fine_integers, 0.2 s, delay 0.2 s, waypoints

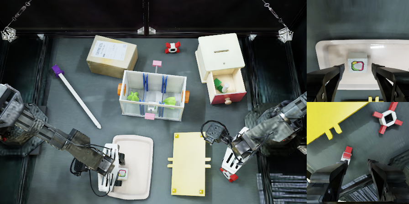R -117 -293 92, 0 -1 -100, 82 -57 0, 39. L -158 82 31, -1 -21 -98, 100 -8 1, 52. Camera -308 -24 1066, 37 0 -93, 0 -100 0
-11698,-29298,9238,27803,14534,-47,3937,-15796,8170,3092,21896,20281,-2190,5182

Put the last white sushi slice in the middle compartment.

-14197,-27856,8431,29823,10125,44,3776,-15720,8064,2459,21816,20323,-2297,4913
